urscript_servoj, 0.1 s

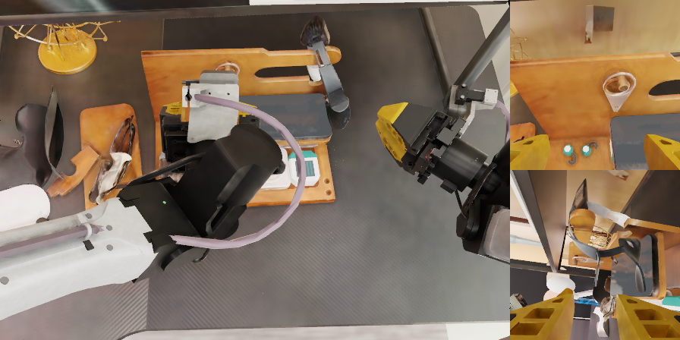R joints -20 93 26 53 -68 65, 351 -236 155, 65 75 -8, 10 -19 -98, 27. L joints -55 97 56 7 -50 -26, 352 2 174, 94 2 -34, 1 -100 -2, 63. Camera -2 -6 738, 43 -8 -90, -3 -100 7
servoj([-0.3452, 1.6183, 0.4557, 0.9184, -1.1877, 1.1366]) # right
rq_move(183) # right
servoj([-0.9562, 1.6860, 0.9794, 0.1220, -0.8807, -0.4542]) # left
rq_move(85) # left

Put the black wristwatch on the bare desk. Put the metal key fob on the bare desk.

servoj([-0.3330, 1.6572, 0.4402, 1.0037, -1.1990, 1.2119]) # right
rq_move(189) # right
servoj([-0.9609, 1.7532, 1.0300, 0.1955, -0.9280, -0.4253]) # left
rq_move(103) # left
